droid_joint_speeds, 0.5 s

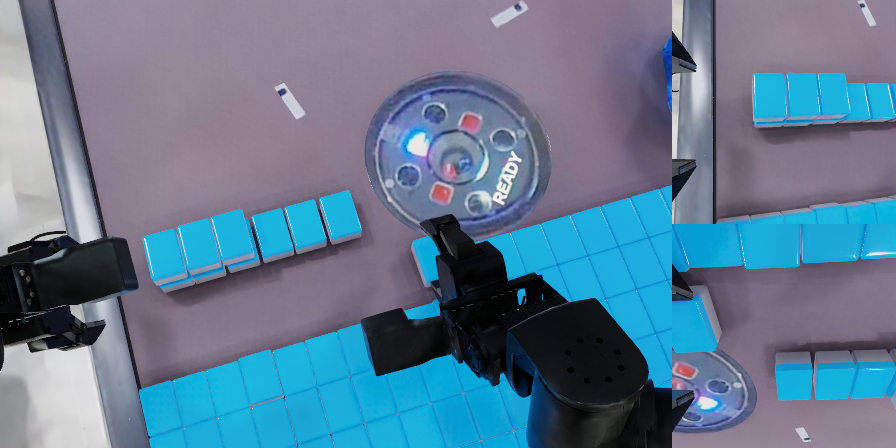R joints -15 -33 72 -106 39 62 20, 392 -112 51, 65 8 -75, 76 1 65, 65. L joints -31 60 -61 -104 -3 29 -45, 428 259 110, 23 -29 -93, -97 -1 -24, 65. Camera 158 64 925, 32 -8 -94, -25 -97 0

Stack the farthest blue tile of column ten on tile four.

[-0.28, -0.16, -0.27, 0.12, -0.70, -0.59, 0.75, 0.38, 0.00, 0.00, 0.00, 0.00, 0.00, 0.00, 0.00, 0.38]
